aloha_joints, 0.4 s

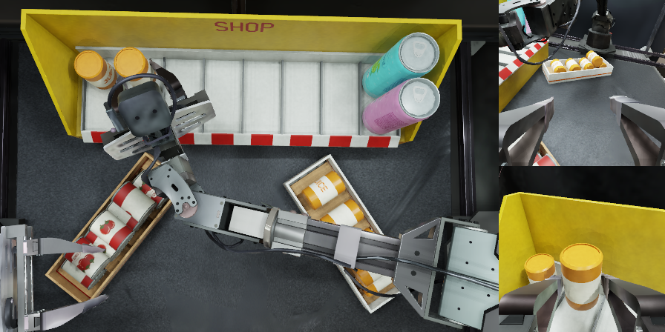R joints -12 45 -26 -85 51 103, 309 142 170, 88 39 -28, 41 -91 0, 41. L joints 7 -45 80 10 -21 -19, 32 185 193, 8 -96 -26, -98 -12 15, 53. Camera 149 -2 708, 5 -3 -100, 0 -100 3
[0.123, -0.793, 1.401, 0.179, -0.365, -0.336, 1.00, -0.216, 0.779, -0.449, -1.485, 0.893, 1.789, 0.77]

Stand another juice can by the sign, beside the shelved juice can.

[0.123, -0.793, 1.401, 0.179, -0.365, -0.336, 1.00, -0.236, 0.848, -0.492, -1.550, 0.870, 1.867, 0.53]
